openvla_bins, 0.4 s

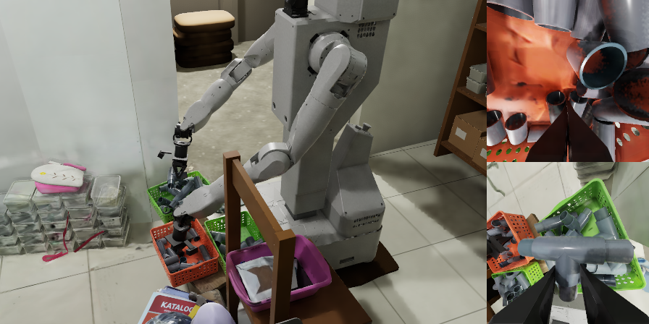R -304 59 2081, -15 95 28, -6 -29 95, 38. L -283 383 1882, -20 82 54, -72 26 -65, 0. Base. Camera 1411, 0 -83 -56

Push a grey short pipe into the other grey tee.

128 128 128 128 128 128 0 126 122 129 129 126 130 0 128 128 128
